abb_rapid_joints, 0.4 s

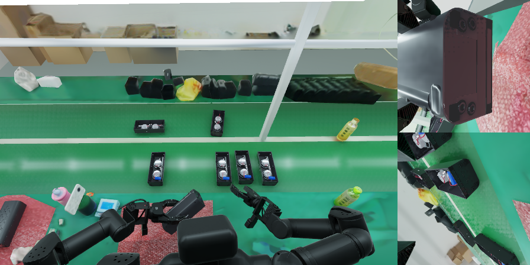R joints 97 -103 -42 -124 72 39 3, 447 -206 163, 81 45 -37, -15 77 62, 108. L joints -38 77 -70 -123 -112 -6 30, 314 76 193, 12 -93 -35, 90 25 -37, 89. Camera -59 16 1244, 63 -4 -77, -7 -100 -1
T_ROB_R: MoveAbsJ [96.9,-103.1,-41.5,-123.9,72.4,39.1,3.3], vmax, fine, tool0;
T_ROB_R: g_MoveTo 108.0;
T_ROB_L: MoveAbsJ [-37.8,77.5,-69.9,-123.2,-111.7,-5.9,30.5], vmax, fine, tool0;
T_ROB_L: g_MoveTo 88.9;

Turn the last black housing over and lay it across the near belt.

T_ROB_R: MoveAbsJ [105.8,-110.1,-41.1,-125.3,74.0,53.5,-0.4], vmax, fine, tool0;
T_ROB_R: g_MoveTo 107.6;
T_ROB_L: MoveAbsJ [-35.6,76.8,-70.1,-120.1,-105.0,-1.4,33.4], vmax, fine, tool0;
T_ROB_L: g_MoveTo 48.3;
